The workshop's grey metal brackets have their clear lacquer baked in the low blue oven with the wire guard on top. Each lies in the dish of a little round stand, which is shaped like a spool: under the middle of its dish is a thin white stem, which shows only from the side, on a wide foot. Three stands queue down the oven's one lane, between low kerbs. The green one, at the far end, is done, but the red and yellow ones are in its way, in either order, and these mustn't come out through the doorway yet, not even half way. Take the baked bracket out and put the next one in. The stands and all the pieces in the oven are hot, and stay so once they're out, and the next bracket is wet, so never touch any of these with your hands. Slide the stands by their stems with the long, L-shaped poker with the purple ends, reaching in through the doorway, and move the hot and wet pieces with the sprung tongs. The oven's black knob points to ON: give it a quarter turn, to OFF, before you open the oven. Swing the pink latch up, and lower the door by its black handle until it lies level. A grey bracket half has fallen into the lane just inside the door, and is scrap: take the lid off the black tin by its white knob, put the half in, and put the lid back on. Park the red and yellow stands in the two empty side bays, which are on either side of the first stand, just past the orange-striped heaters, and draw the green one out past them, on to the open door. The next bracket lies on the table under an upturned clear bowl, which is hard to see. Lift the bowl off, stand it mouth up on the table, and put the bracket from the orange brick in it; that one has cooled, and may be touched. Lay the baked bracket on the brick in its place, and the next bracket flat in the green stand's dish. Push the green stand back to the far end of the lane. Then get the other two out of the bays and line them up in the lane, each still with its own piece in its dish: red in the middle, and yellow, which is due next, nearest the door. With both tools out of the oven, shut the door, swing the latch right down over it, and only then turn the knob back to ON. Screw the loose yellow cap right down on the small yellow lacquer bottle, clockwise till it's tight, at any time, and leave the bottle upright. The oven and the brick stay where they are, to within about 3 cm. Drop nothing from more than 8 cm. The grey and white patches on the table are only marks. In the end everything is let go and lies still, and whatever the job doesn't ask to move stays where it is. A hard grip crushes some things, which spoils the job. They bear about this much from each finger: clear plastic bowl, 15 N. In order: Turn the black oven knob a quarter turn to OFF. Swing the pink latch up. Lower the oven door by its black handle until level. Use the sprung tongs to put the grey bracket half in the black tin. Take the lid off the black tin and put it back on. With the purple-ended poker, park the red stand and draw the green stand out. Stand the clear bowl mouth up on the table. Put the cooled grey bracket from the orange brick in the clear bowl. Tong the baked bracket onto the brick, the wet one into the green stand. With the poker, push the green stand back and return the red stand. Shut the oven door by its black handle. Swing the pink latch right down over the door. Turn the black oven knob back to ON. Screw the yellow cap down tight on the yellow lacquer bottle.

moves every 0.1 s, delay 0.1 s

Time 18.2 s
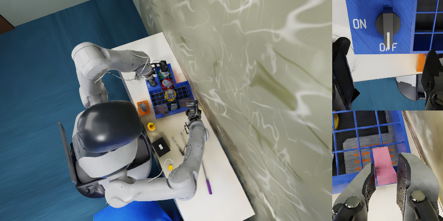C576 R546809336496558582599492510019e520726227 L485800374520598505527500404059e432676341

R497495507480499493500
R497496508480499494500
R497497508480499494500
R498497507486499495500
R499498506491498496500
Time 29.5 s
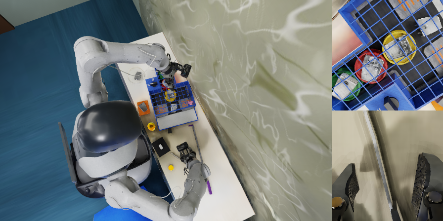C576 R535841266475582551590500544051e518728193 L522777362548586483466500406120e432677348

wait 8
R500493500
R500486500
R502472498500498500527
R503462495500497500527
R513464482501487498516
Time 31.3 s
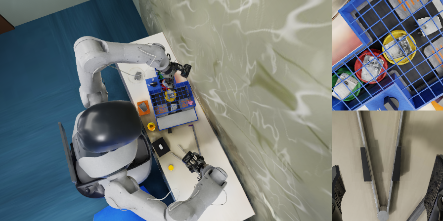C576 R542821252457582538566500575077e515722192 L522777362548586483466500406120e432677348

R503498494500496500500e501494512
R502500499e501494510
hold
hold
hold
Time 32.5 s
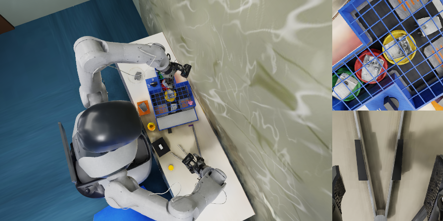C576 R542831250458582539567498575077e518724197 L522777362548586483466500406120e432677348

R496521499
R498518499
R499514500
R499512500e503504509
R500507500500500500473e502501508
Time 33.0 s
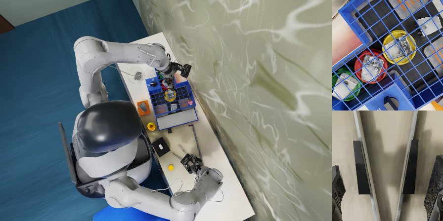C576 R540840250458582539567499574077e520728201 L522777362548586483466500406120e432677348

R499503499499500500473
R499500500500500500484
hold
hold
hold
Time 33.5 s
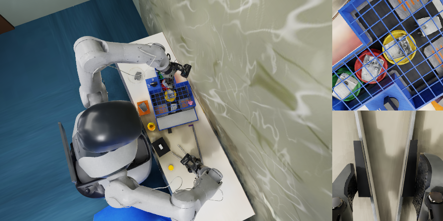C576 R540841250458582539567499574053e521728202 L522777362548586483466500406120e432677348

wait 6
R501494500
R501487501
R503473502
R504462503
R501462516496508497500
R495467529492514494500e480455518
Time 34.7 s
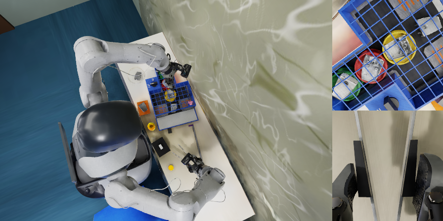C576 R541830251459583538569500572053e517720203 L522777362548586483466500406120e432677348

R485471542489517492500e474447539
R484476546485521490500
R480478549484522491500
R480480550483522490500e450460578
R482490553484515491500e456479577
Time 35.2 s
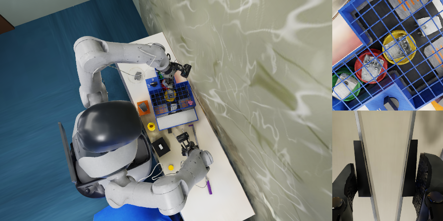C576 R536817273484593532591501541053e505700222 L522777362548586483466500406120e432677348

R485500554485509493500e468497568
R489506546490503496500
R494508538493501497500
R496507525495501498500e507512511
R496505518e514509497
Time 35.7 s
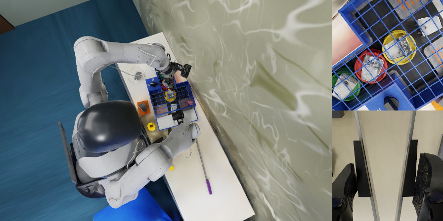C576 R530818295497599514596499527053e492698248 L522777362548586483466500406120e432677348

R497502510
R499500505
hold
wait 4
R495502503499504500500
R489503507499507500500
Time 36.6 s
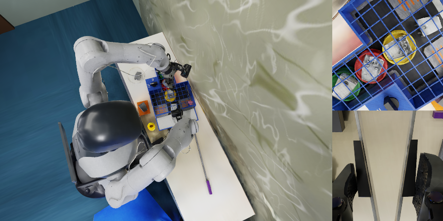C576 R529819298497599514597500525053e496700247 L522777362548586483466500406120e432677348

R480505514500510500500e502502500
R476506517500513500500e505503498
R478505519500509502500
R486504518500504501500
R494503519e510511502
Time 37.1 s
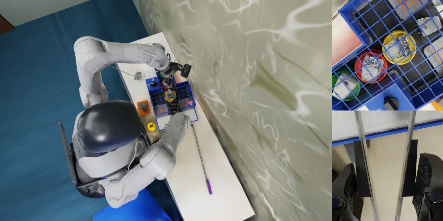C576 R521821306499599514600500507053e496702249 L522777362548586483466500406120e432677348

R496503519e515514500
R497502518
R498501514
R499501507500500500481
R498501502499500500481e506505498
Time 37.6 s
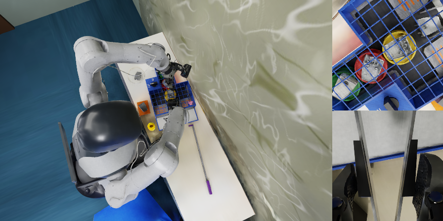C576 R520821314499599514600500506050e499706250 L522777362548586483466500406120e432677348

R499501500499500500487e506504496
R499501501500500501491
R500501500500500500491
R500500500500499500491
hold
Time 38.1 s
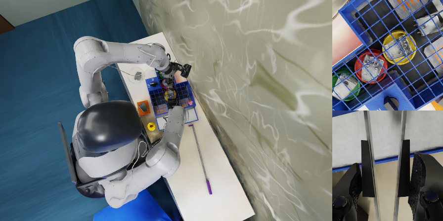C576 R520822314499599513600500506044e501707250 L522777362548586483466500406120e432677348

hold
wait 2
R500495499
R500490498
R505491480
R510495463e509489468
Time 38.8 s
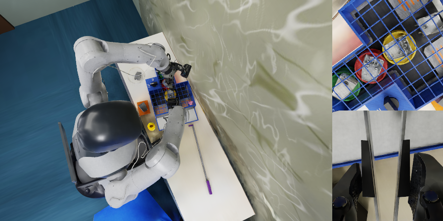C576 R520820313499599513600500507044e501706247 L522777362548586483466500406120e432677348

R514498454e510489463
R513498455
R520494454500495500490 L496503493499503500493
R528489454500490500490 L491506487499506499493
R536485454501487500490 L480512472498511498486
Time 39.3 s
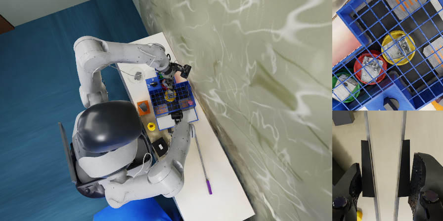C576 R528818291498599513599500515044e504701231 L521778360548586481463500407116e431677349

R538484454501484500490 L472516459497516498486
R533485450500488499490 L466520452497519498486
R525487447499492499490 L465520450497519497486
R516489443499495500490 L464521449496519497486
R513490442499496499490 L465521449496520497486
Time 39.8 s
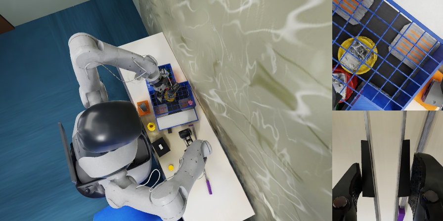C576 R543811264496599510592500538044e505700211 L506787339544582464437500423091e426677353

R509491450499497499490 L471521448497518497486
R507492460500498500490 L476521446497515498486
R504495474 L487521444497512499486
R503497484500500500490 L497522443498509500486
R500498493e496496500 L499523440498506501486
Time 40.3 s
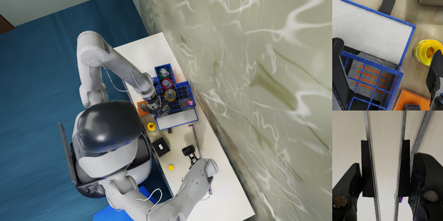C576 R548808243497600507590500543044e502700194 L497797312538578449419501442066e433680355

R500499498e497495505 L498522438498505501486
L500522439498505500487
L504521440498505500492
L504518448499504501500
L503515456499503500500
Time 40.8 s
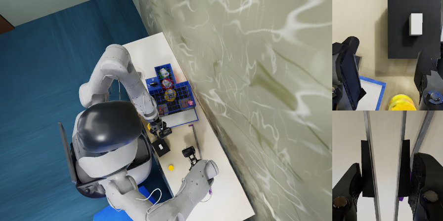C576 R548807242496600507590500543044e501699195 L500807282534576444415500447046e454687345

L502511471
Re498495508 L500508482
Re498495507 L501504493
L499502498
hold
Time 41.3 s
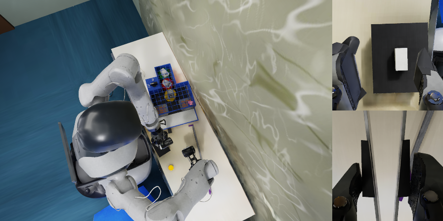C576 R548807242496600508590500543044e500698196 L501811271534575443414500449046e462692339

hold
L497508499502500501487
L495515498503500502487
L490528497505500504492
L488538497508499505500
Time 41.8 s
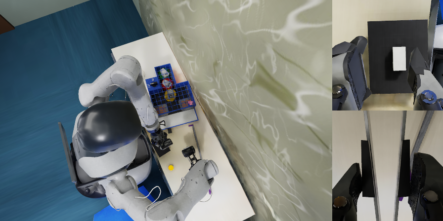C576 R548807242496600508590500543044e500698196 L500815271533577445414500449034e464694337

L489533497505499504500
L494523497e516520500
L499517500e513518507
L498514500
L500507501501500500474
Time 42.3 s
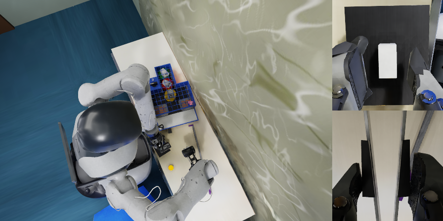C576 R548807242496600507590500543044e500698196 L497828270530581450415499448033e472703333

L500503500501500500474
L500501500500500500486e501502503
L500501500500500500491e501502504
L500501501500500500491
L500501501501500500491
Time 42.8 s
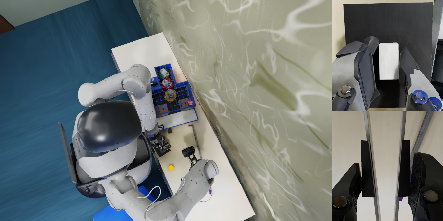C576 R548807242496600507590500543044e500698196 L497829270530581450415500448017e473704334

hold
hold
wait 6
L500495501
L500490501
L500474506497500499490
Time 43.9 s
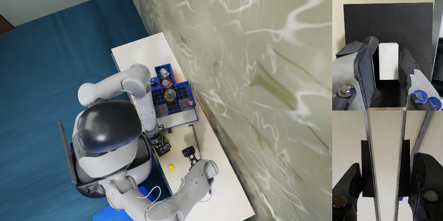C576 R548807242496600507590500543044e500698196 L497828270530582451415500448017e472703335

L501462512495500498490e476475528
L506456521495500495490
L508456525494500494490
R493499498500499500490e493492505 L513457535493500491490
R486499496e489489504 L519457543492501488490
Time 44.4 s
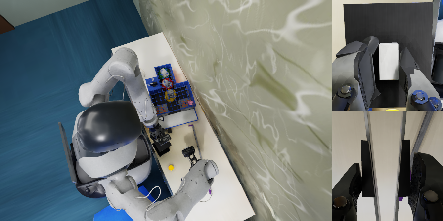C576 R547807242496600508590500543044e500698196 L499809279534575444414501449017e459692348

R474497492498497499490 L520459547492500487490
R465496490498496499490 L521459547492499487490
R461496490499495499490 L517465539492500490490
R462496490499496499490 L516470534493500491490
R464496491499496500490e474486495 L512479523496499493490
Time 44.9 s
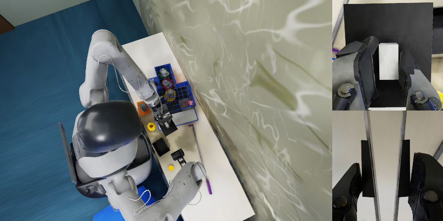C576 R532806238498600505587500549044e490691194 L507790300546559433414512451017e440687364

R466496491499496500490e473487497 L508486515498499496490
R476497492498497499490 L503492505
R484498496 L502496502
R494498498 L500498499
R498499499 L500498499
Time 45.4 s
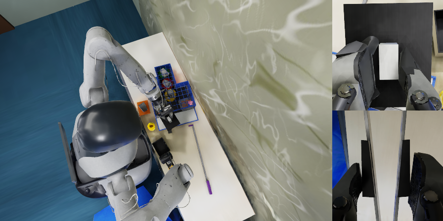C576 R520805234498600503585500553044e481687192 L510786306549555433415514450017e435687368

L500498499
L500498499
L500498499
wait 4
R496501506
R492502512
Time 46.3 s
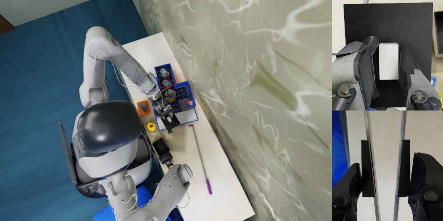C576 R519805235498600503585500553044e481686193 L510785306549555432415514450017e435687368

R485504524499499499490
R480505533498499499490
R476507535497498499490
R477509534497498499490
R484516522497498499490
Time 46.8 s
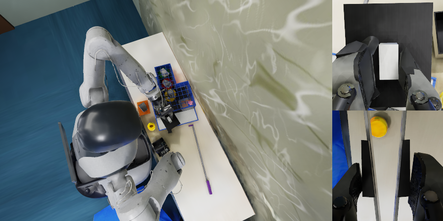C576 R511807249500600502586499552044e482684206 L510785306549554432415514450017e435687368

R492521511
R494525503
R495527502
R496522500
R497517500
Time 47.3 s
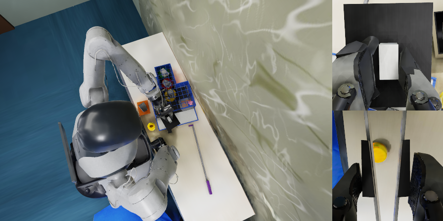C576 R508817254501600500585499553044e488686218 L510785306549554432415514450017e435687368

R499513500
R499511500
R500507500500500501514
R500503501500500501506
Re498499504
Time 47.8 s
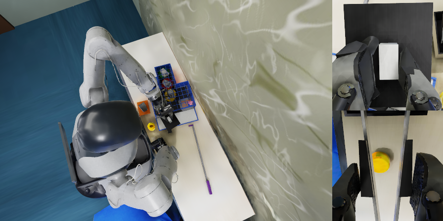C576 R507822254500600500585500553050e493689221 L510785306549554432415514450017e435687368

hold
hold
hold
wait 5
R500493500
R500486500
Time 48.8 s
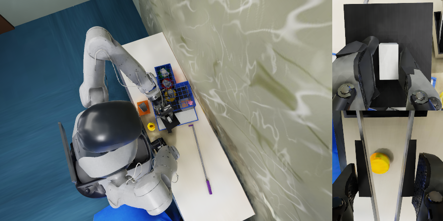C576 R507822254500600499585501553052e492688221 L510785306549554432415514450017e435687368

R501476500
R500469500
R513475502505502501500
R525484503509504503500
R540500508514509506500
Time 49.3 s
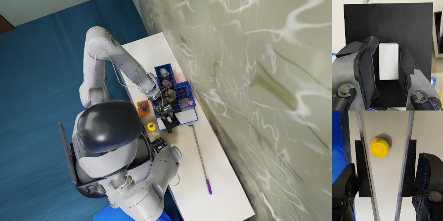C576 R510811254497600503585501552052e486686214 L510785306549554432415514450017e435687368

R548513513518511508500
R545526520519513509500
R539532527519514509500
R529536527517511508500
R523538524515509507500
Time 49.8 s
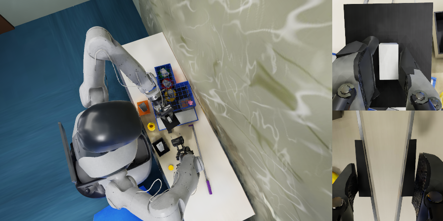C576 R531820265489593535594498535052e504701203 L510785306549554432415514450017e435687368

R509539518513505506500
R500540512511502505500
R495533507508501504500
R496525503505501502500
R498516502
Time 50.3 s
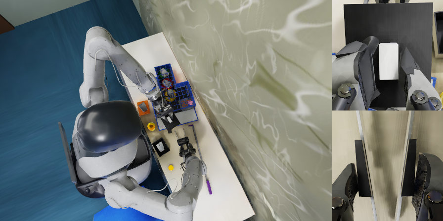C576 R535837272485583554596499529052e517719202 L510785306549554432415514450017e435687368

R499511501
R500505501500500500528
R499502500500500500528
R500501501500500500517
hold
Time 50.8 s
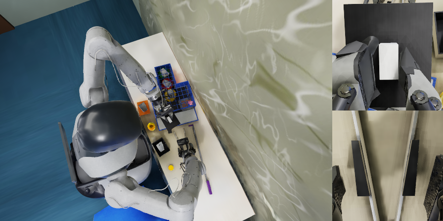C576 R535841272484582555596499528078e519722202 L510785306549554432415514450017e435687368

hold
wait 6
R500493498 L497505493501500501490
R501486496 L494511487502500503490
R504473490 L486525471504500508490
R506465485 L482535459506499511490
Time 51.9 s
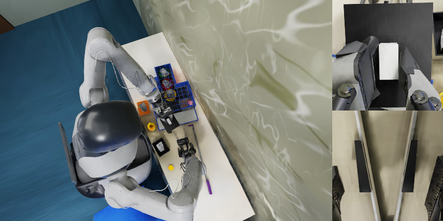C576 R535837272484582554596500529079e517720201 L509788302549557434415513449017e439687365

R519472472495501498500 L475540449507500513490
R530484459490502496500 L474541448507500513490
R537492451488503495466 L476542451505501512490
R538494449488502496466 L479543456504502512490
R539495449487502496478 L487541467502501510490
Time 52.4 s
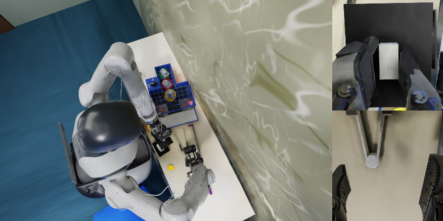C576 R546828253488590542596500527058e511712196 L499808279537573442415501447017e458692350

R539495449487503496495 L492539475500501508490
R537495450487503496500 L495533485500501506490
R537496450487502496500 L496526490500501505490
R531497457489502497500 L499519495
R525498464491502498500e505501513 L499514498
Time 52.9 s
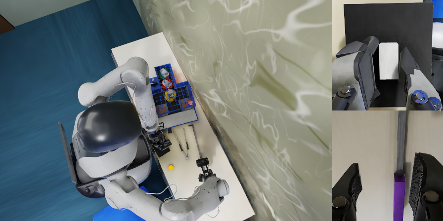C576 R565825228495598521597500523045e511711197 L496824270528577443415492448017e471704342

R516499476494501499500e504499515 L500508502
R511500484495500499500 L500505504
R504500492 L501503505
R500500497 L501502504501500499490
L501504502504499498490
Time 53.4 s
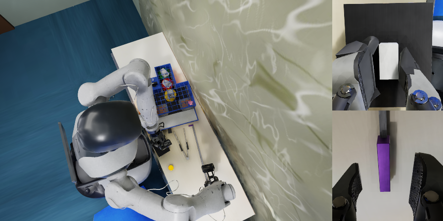C576 R571825219497599513598500522045e513712201 L497827271527577443415492449017e473706341

Re500497509 L499506500506500498490
Re500496511 L497506498507501499490
R499501498 L498505498506500499490
L498503499503500500490
L498502499
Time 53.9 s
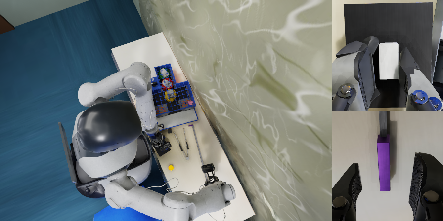C576 R571825219497599513598500522045e513711203 L497829271531581450415500447017e473705337

L498501500
L498501500
L498501500
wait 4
R501507497500500500494 L499501500501500500516
R501514494500500500495 L499501500500500500516
R501525489 L500501500500500500512
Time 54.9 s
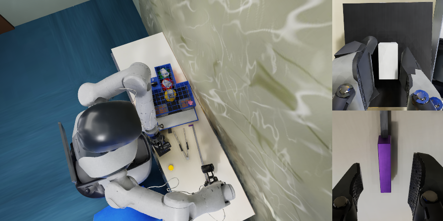C576 R571827218497599513597500522042e514712203 L497829271530582451415500447024e473705337

R502533486500499500500
R500529490 L501492500e497497510
R499521496e508513507 L500483500e492490512
R501514500e506509509 L505466500
R500512498 L508455502
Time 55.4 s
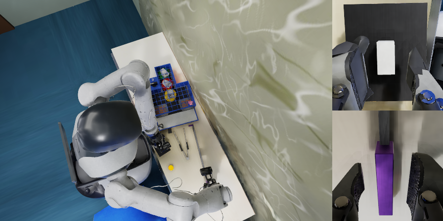C576 R571839215497599513597500523041e518720203 L496825271529582451415499448031e471702340

R501507499500500500460 L524449509
R501502499500500500460 L534449516500498498500
R501499500500500499474 L535458534500493498540
R501499500500500500484 L526468547500489499540
R501499500500500500484e501499506 L519476558501487500540
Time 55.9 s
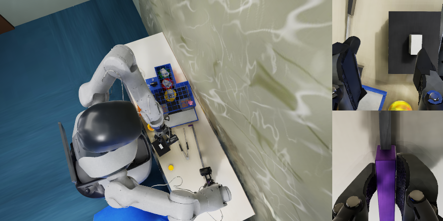C576 R571842214497599513597500523017e519721204 L506803281531582453417499444054e455689350

R501499500500500500484e501499507 L515478561501486500540
R501499499 L514480564501485500540
R501499500 L513480563501486500529
L513479563501486500513
L515478564501486500500
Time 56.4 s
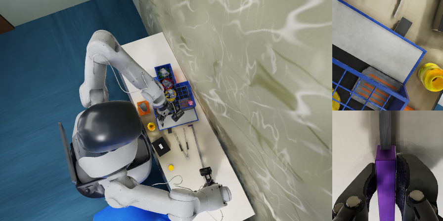C576 R571842214497599513597500524017e519721206 L512793312539584463433499426118e438685363

L515478564501485500500
L515478565501485500500
L514478564501486500500
Re501499507 L515478564501486499500
Re501499508 L513482555500487500500
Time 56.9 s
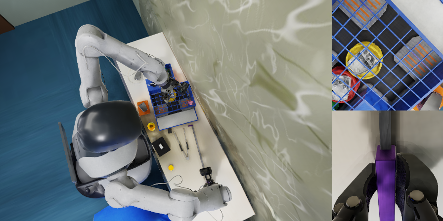C576 R571842214497599513597500523017e519721206 L519783344545586476453499412119e425685369

L510484547500489500500e495499501
L507489532501493499500e497499499
L505493522501495499500
L503497510
L502498505
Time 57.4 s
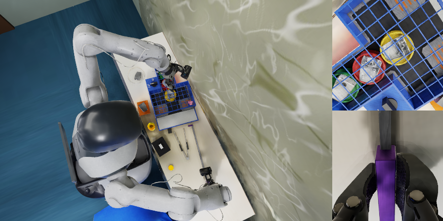C576 R571842214496599513597500524017e519721208 L522777361547586482465500406119e423685370

hold
hold
hold
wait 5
R500494500
R500487500
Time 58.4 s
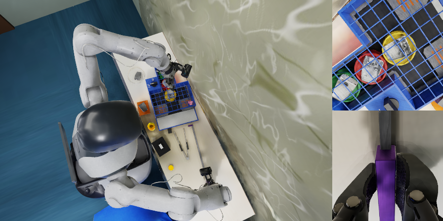C576 R571841214497599513597500524017e519720208 L522777361548586483466500406119e422686371

R492480499
R484476499
R466481497500498500490
R453486497
R449490502500498501490e478469500
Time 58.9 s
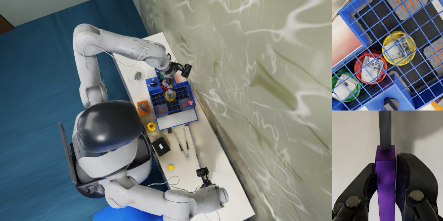C576 R562833213497599513597499525017e513710207 L522777361548586483466500406119e422686371

R455491508e480474505
R469495522
R480499534
R487500542
R487501542
